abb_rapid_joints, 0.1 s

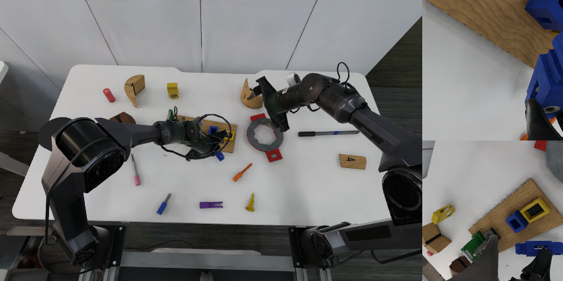R joints 15 93 -66 20 42 56, 368 -154 215, 35 38 -86, -72 -48 -50, 80. L joints -42 119 -64 -40 19 -30, 293 -24 64, 14 -43 -89, 38 -81 45, 20. Camera -12 3 765, 44 -2 -90, 0 -100 2
T_ROB_R: MoveAbsJ [14.6,92.6,-66.0,20.4,42.2,56.2], vmax, fine, tool0;
T_ROB_R: g_MoveTo 79.5;
T_ROB_L: MoveAbsJ [-41.9,118.7,-64.1,-40.2,19.4,-29.8], vmax, fine, tool0;
T_ROB_L: g_MoveTo 19.8;

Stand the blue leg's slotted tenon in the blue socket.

T_ROB_R: g_MoveTo 80.1;
T_ROB_L: MoveAbsJ [-44.2,117.2,-63.2,-41.0,8.3,-21.8], vmax, fine, tool0;
T_ROB_L: g_MoveTo 0.0;
